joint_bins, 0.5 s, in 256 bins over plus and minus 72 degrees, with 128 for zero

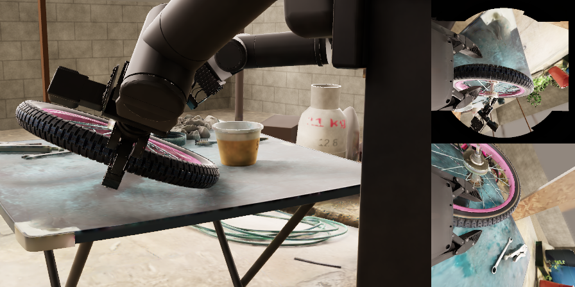R joints -35 -12 43 -68 -24 33 41, 504 112 68, 15 84 -52, 88 -36 -32, 85. L joints 69 17 16 -133 78 15 -4, 209 265 90, 81 -23 -53, 34 -55 76, 85. Camera -652 706 296, 79 -59 -19, -60 -80 0

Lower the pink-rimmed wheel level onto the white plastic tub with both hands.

125 128 132 130 125 127 127 42 128 131 126 128 130 124 130 41
